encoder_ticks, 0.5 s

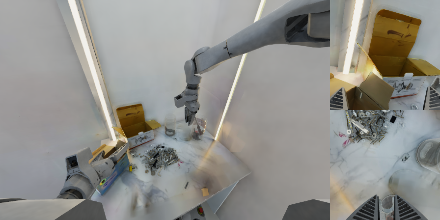R joints 59 -22 -137 -95 47 -27 59, 401 -127 206, 8 -5 -100, 93 36 6, 23. L joints 142 -17 -10 -168 -18 30 -10, 211 268 188, 93 2 -37, 14 -94 30, 119. Base. Camera -119 24 603, 86 0 -51, 0 -100 0
2720,1798,491,967,2581,1746,2716,23,3666,1850,1929,137,1845,2395,1929,119,0,0,2048

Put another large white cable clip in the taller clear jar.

2725,1741,456,1045,2478,1907,2772,18,3666,1850,1929,137,1845,2395,1929,119,0,0,2048
